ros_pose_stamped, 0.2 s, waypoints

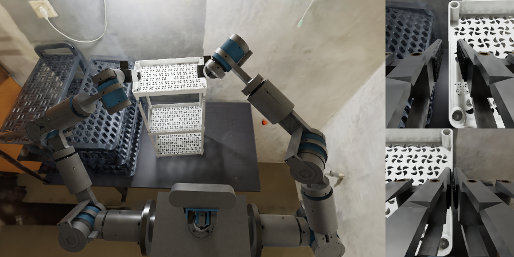R 578 -9 637, 69 6 -72, 9 -100 1, 2. L 550 281 636, 70 7 -71, 10 -100 0, 19. Camera -105 6 1318, 52 3 -86, 3 -100 -2
right_pose: {position: {x: 0.5777, y: -0.0086, z: 0.6368}, orientation: {x: -0.926, y: -0.045, z: -0.375, w: 0.014}}
right_gripper: {position: 0.0021}
left_pose: {position: {x: 0.5499, y: 0.2809, z: 0.6357}, orientation: {x: -0.924, y: -0.044, z: -0.378, w: 0.018}}
left_gripper: {position: 0.0188}

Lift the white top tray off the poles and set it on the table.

right_gripper: {position: 0.0000}
left_pose: {position: {x: 0.5499, y: 0.2809, z: 0.6358}, orientation: {x: -0.924, y: -0.044, z: -0.378, w: 0.018}}
left_gripper: {position: 0.0241}
